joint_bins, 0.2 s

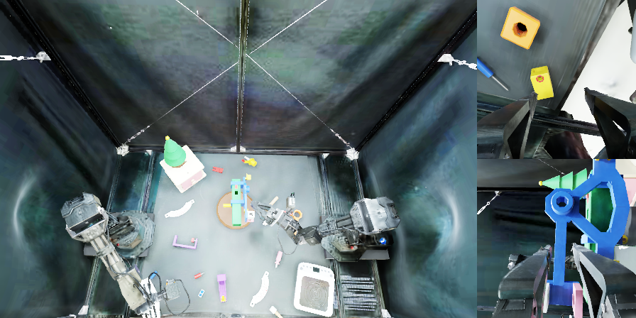R joints 8 2 56 46 -73 67, 89 -60 227, 57 82 9, 6 6 -100, 21. L joints -57 -3 35 -2 53 -81, -267 312 90, -8 -1 -100, -91 -41 8, 51. Camera -217 19 1256, 44 -1 -90, 1 -100 2

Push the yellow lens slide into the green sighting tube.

128 128 128 128 128 128 83 118 128 131 131 128 111 208
